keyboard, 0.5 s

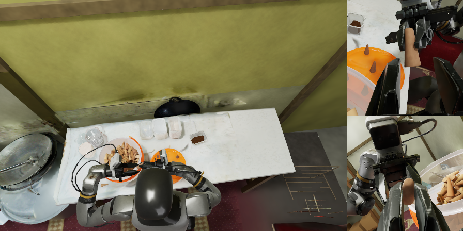R -145 873 264, -98 -20 4, -8 55 83, 10. L -168 879 251, 96 22 17, 24 -34 -91, 30. Camera 1114, 0 86 52, 100 0 0

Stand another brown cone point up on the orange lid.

R> x4 L> a15 f1 s5
